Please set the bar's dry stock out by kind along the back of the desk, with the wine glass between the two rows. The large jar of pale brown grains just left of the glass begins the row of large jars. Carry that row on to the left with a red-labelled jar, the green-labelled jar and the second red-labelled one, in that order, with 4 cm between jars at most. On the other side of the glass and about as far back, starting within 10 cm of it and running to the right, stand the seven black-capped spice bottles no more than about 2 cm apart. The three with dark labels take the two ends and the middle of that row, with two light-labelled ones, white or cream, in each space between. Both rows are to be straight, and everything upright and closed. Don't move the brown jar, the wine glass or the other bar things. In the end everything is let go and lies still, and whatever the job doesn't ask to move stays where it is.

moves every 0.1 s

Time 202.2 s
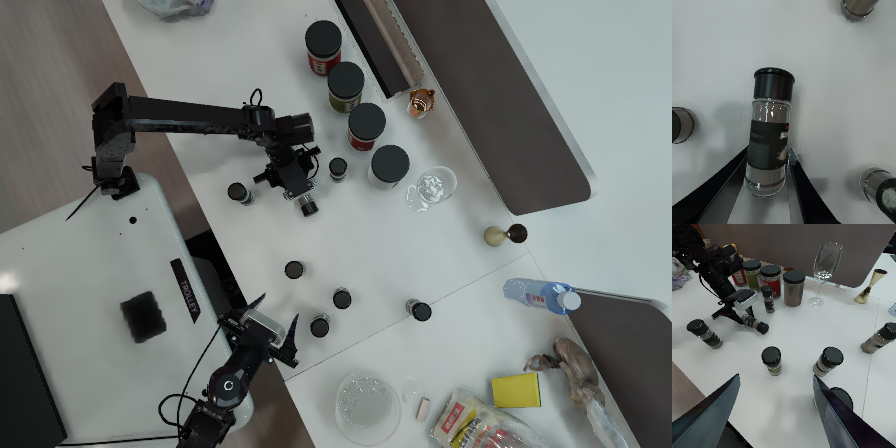C584 R472690231542551575587502450065 L474735297521588458411500455038

L498500497
L499499498
L499499498
L499500498
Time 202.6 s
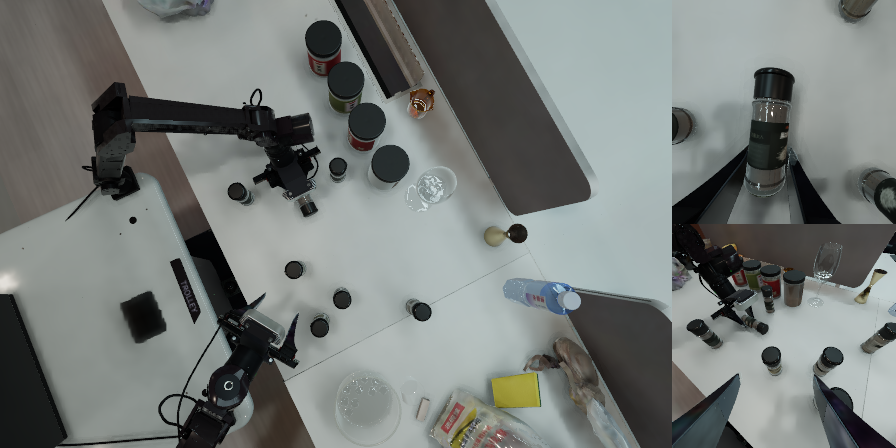C584 R472690231542551575587502450065 L474735297521588457411499455038

L499499498
hold
hold
hold
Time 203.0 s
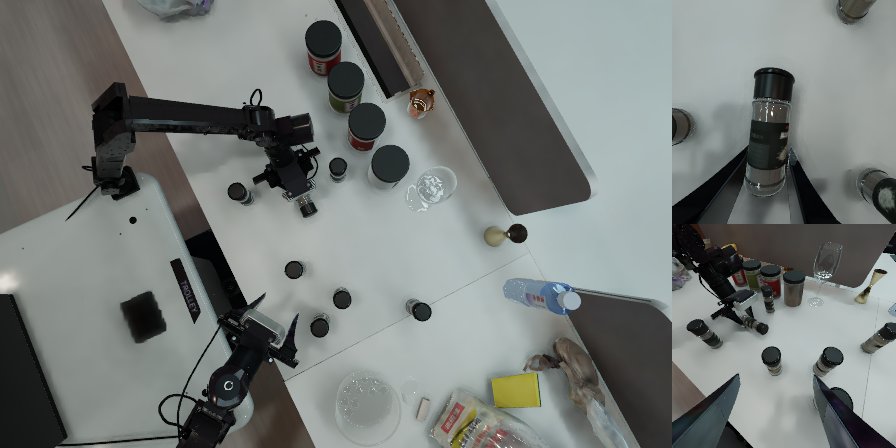C584 R472690231542551575587502450065 L474735297521588457411499455038

hold
R500500500500500500494 L500500500500500500523
R500500500500500500494 L500500500500500500523
L501500500500500500519
hold
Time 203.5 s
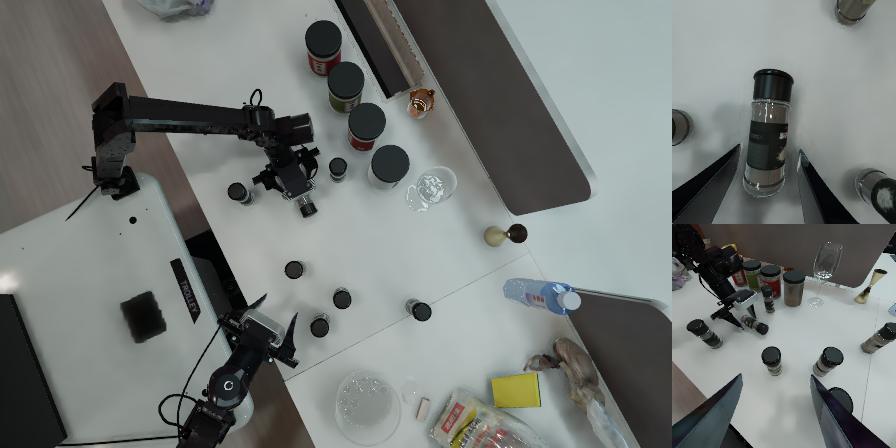C584 R472690231542551575587502450060 L474735296521587456411498455059

hold
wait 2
R503499511500501502500 L498489505
R506498522500501504500 L496479508
R508495533503507515500 L492461516502490502500
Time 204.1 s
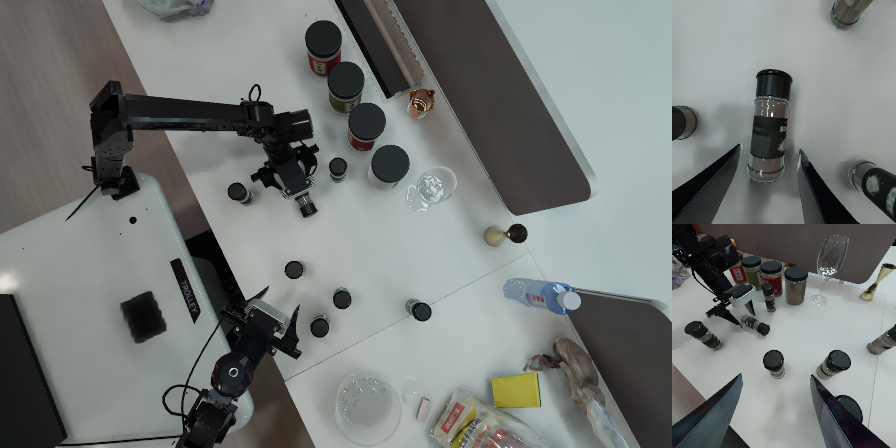C584 R473690237540554574586506449060 L473730298520588457411498454060

R509493539505512526500 L489447522504480503500
R509496538504516534500 L484447530505468505500
R506500534503518537500 L481455535506460506500
R504503531501520538500 L477467538505455505500
